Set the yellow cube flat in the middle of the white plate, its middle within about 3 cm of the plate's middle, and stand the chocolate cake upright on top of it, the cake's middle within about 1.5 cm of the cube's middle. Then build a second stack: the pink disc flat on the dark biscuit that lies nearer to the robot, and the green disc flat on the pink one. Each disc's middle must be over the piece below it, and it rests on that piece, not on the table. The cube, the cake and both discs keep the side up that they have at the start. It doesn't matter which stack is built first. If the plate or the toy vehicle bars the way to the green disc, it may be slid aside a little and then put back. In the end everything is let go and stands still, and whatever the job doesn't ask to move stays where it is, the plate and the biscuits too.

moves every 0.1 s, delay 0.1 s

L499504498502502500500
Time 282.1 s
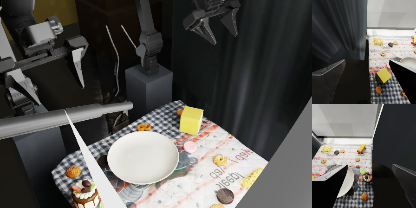C537 R452585370551562440424499434086 L548593449546567441423497437087

L497513491506508500500
L494527482512515501500
L489540475517522501500
L484549472520528502500
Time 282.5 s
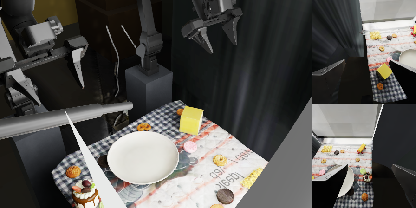C537 R452586370551562440424499434086 L545604443534576445412505452087

L480555473521532502500
L476558475520534503500
L473557479518533504500
L473552484515532505500
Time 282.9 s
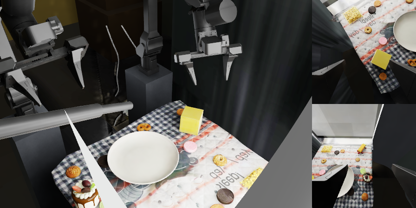C537 R452586370551562440425499434086 L535627434508591459400508498087

L475544489512528505500
L479534493509521504500
L488519496505513502500
L495507498502505501500
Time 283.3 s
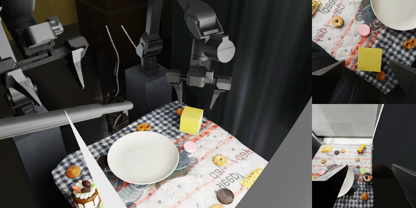C537 R452586370551562440425499434086 L526642432491595472405500530087

hold
hold
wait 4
L498505500500502500500
L496511500500503499500
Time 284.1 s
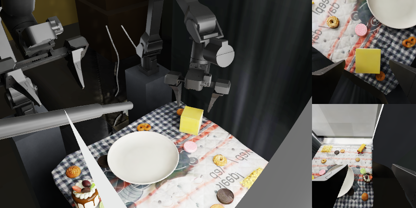C537 R452586370551562440425499434086 L526643431491595472405500531087

L497513500
L499512500
L500512500
L501513500
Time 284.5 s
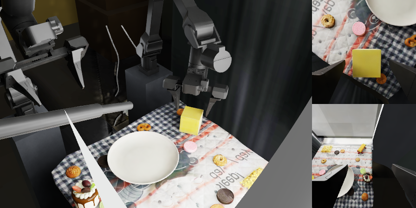C537 R452586370551562440425499434086 L525647431491595472405500532087

L500513500
L500513500
L501511501
L501508501
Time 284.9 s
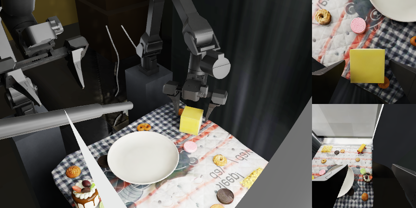C537 R452586370551562440425499434086 L525652431491595472405500532087

L500505500
L500504500
L500503500501500500460
L500501501501500500460
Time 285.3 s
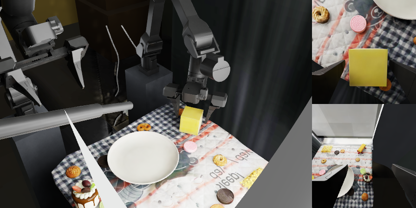C537 R452586370551562440425499434086 L526653431491596472405500532071

L500500501500500500467
L500500500500500500488
L500500500500500500490
L500500499500500500491
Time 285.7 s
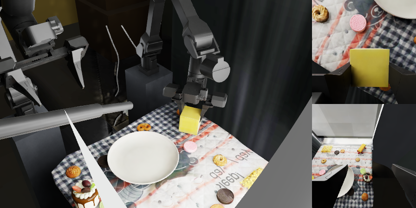C537 R452586370551562440425499434086 L526653431491596472405500532048

L500500500500500500491
L500494501
L500487501
L493472494
L487462488
L480456480
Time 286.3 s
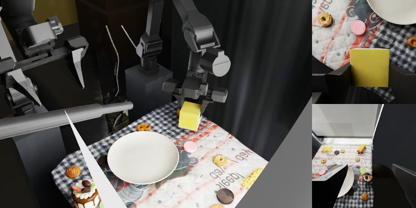C537 R452586370551562440425499434086 L522641428491596472406500533048

L476456476499501501490
L485474484
L495492495
hold
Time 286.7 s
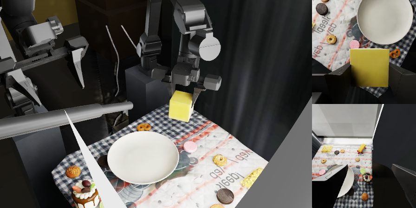C537 R452586370551562440425499434086 L517633423490595472406500533048

hold
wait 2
L494503491
L479511466
L458520441
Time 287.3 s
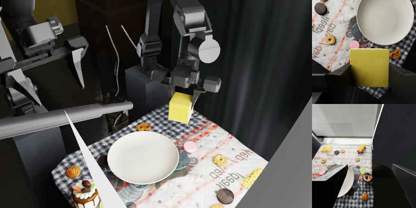C537 R452586370551562440425499434086 L514635418490596472406500534048

L440529430
L435531438500501500490
L451524460
L478511484
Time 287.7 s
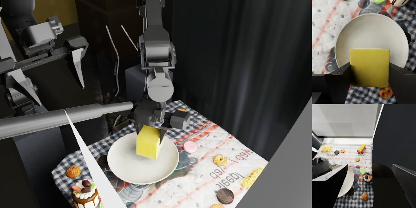C537 R452586370551562440425499434086 L490647396490596473406499535048

L497501497
hold
hold
hold
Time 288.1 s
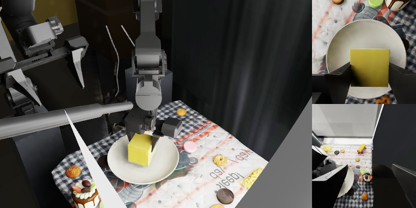C537 R452586370551562440425499434086 L489648395490596473406500534048

hold
L501503499
L502508498499500500490
L501510499
L501508500
L500505501
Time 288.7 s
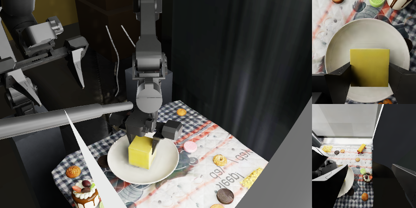C537 R452586370551562440425499434086 L490650395490595472406500534048

L500505501
L500502500500500500524
L500501500500500500524
L500500500500500500517
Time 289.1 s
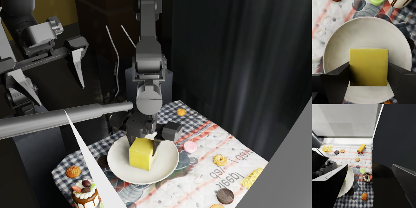C537 R452586370551562440425499434086 L490651395490595472406500534073

hold
hold
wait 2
L499494500
L499486500
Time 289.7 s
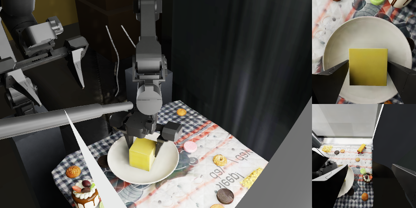C537 R452586370551562440425499434086 L490651395490595472406500534070

L501473500
L501464501
L499455512
L499450523
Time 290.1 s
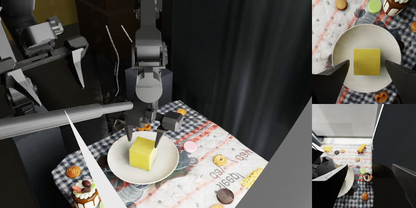C537 R452586370551562440425499434086 L490638396490596472406500534070

L500448527
L499448528
L500468516
L500488505
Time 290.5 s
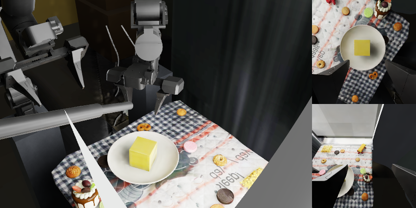C537 R452586370551562440425499434086 L489619406490595472406500534070

hold
hold
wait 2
L505497501499498500500
L520491505497492500500
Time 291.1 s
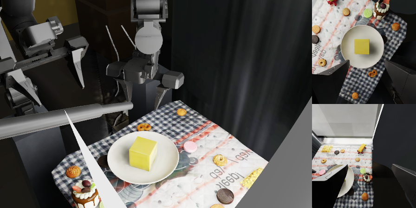C537 R452586370551562440425499434086 L490619405490595472406500534070

L539482512493485500500
L556475520489478499500
L566471530486472499500
L569469540484469499500
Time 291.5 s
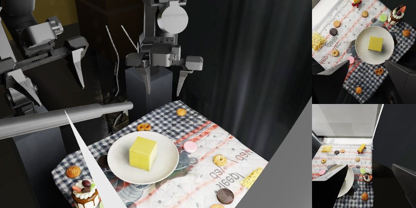C537 R452586370551562440425499434086 L514608414503589455400504500070

L569470550483467498500
L563473556482467497500
L554478559483469497500
L544482557484472497500
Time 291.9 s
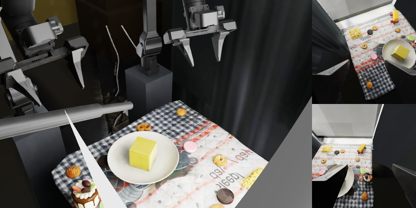C537 R452586370551562440425499434086 L539597435530576442410502456070

L533485550486476497500
L522490539489482497500
L512495524494489498500
L505499510498495499500
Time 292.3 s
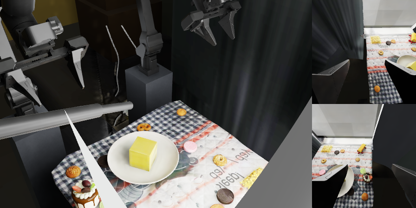C537 R452586370551562440425499434086 L547593448545567441422497438070

L501499503
hold
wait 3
R502507498502500502500
R506525491506500506500
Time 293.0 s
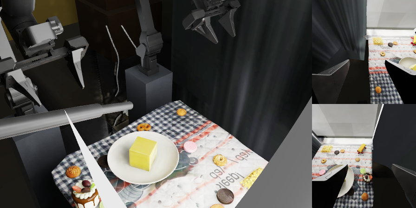C537 R453586370551562441425499434086 L548593449546567441422498437070

R511548485512501511500
R512567483517501515500
R510580484520502518500
R506583489521501519500
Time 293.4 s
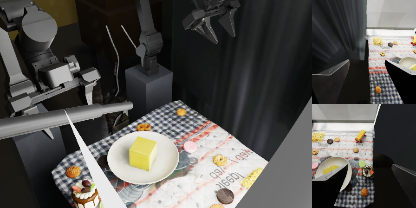C537 R457615363534585460424500435086 L548593449546567441422497437070

R501577494519501517500
R499561499515501514500
R497538500509501509500
R498516500504500504500
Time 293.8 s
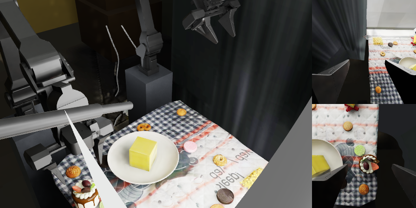C537 R456637363519595476423499436086 L548593449546567441423498437070

R500503500
hold
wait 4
R499505500
R499510499
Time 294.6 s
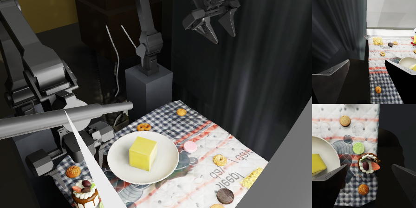C537 R456638363519595476423499436086 L548593449546567441423498437070

R499513499
R500513499
R500513500
R500513500
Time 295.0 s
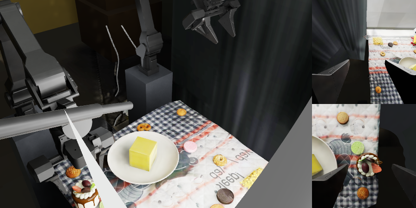C537 R456644362519595476423499436086 L548593449546567441423498437070

R500513500
R500513500
R500513501
R500513500
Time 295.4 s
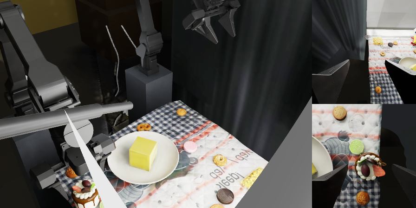C537 R456648362519595476423499436086 L548593449546567441423498437070

R500513500
R500514500
R500511500
R499509500
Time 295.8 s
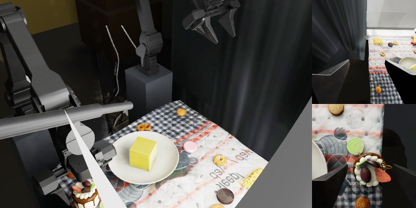C537 R456653362519595476423499436086 L548593449546567441423498437070

R500505501
R500504501
R499502500501500500460
R499501500501500500460
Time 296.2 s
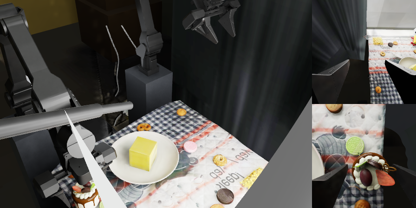C537 R456654362519595477423500436073 L548593449546567441423498437070

R500500500500500500470
R500500500500500500485
R499501501500500500486
R499500500500500500486
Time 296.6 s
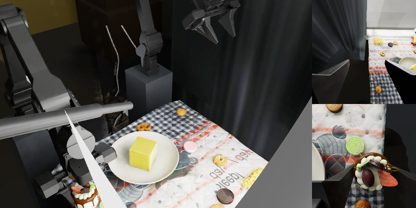C537 R456654362519595477423500436058 L548593449546567441423498437070

hold
R500493500
R500485500
R506472507
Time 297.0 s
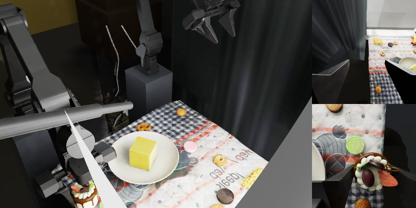C537 R456651363519596477423500436057 L548593449546567441423498437070

R512463513
R520457520500493500490
R523457525500486500490
R514475516499489500490
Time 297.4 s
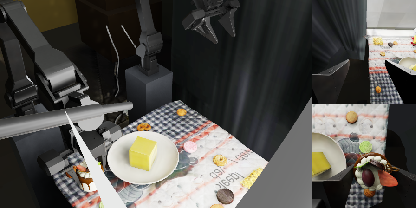C537 R463636369520596479429500429057 L548593449546567441423498437070

R505491506499496500490
hold
hold
hold
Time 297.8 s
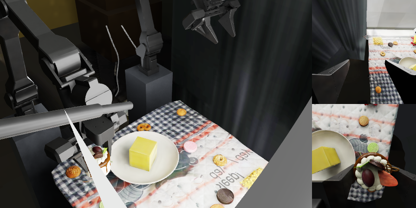C537 R465634371521595479432499427057 L548593449546567441423498437070

hold
R508500505500497500490
R528499521500488500490
R549499542500479500490
R557500557500474500490
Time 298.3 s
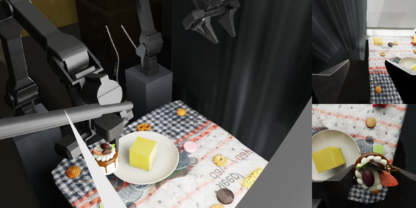C537 R475634378524595482443499418057 L548593449546567441423498437070

R550500557500475500490
R533500541500483500490
R513500517500493500490
R502501503
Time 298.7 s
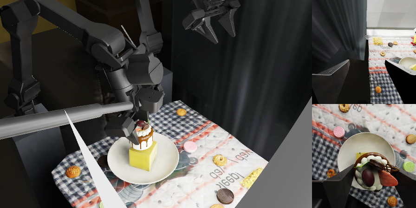C537 R490634395528595489466499406057 L548593449546567441423498437070

hold
hold
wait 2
R501504501
R502509502
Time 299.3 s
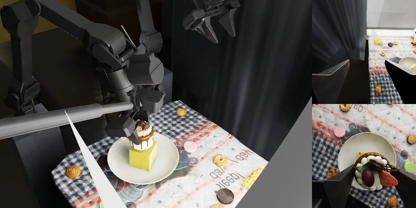C537 R490635394528595489465499406057 L548593449546567441423498437070

R502509501
R500507500
R500505500
R500504500
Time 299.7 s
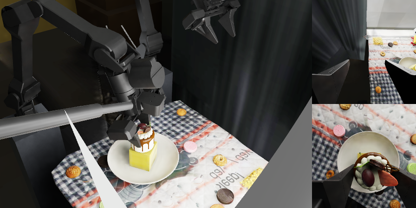C537 R491637395528595489466499406057 L548593449546567441423498437070

R500502500500500500519
R500501500500500500519
R500501500500500500515
hold
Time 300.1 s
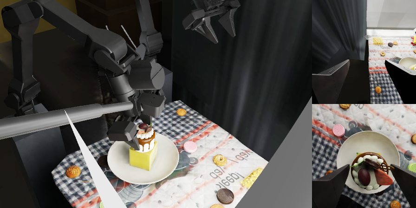C537 R491638395528595489466499406075 L548593449546567441423498437070

hold
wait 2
R501493501
R500485500
R500469501
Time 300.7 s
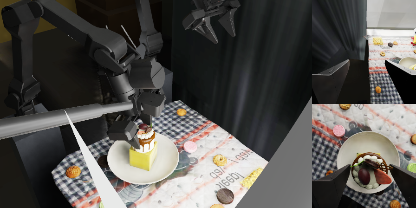C537 R491636395528595489466499406075 L548593449546567441423498437070

R498457501
R498451501500493500500
R498453501500485500500
R499453501500485500479
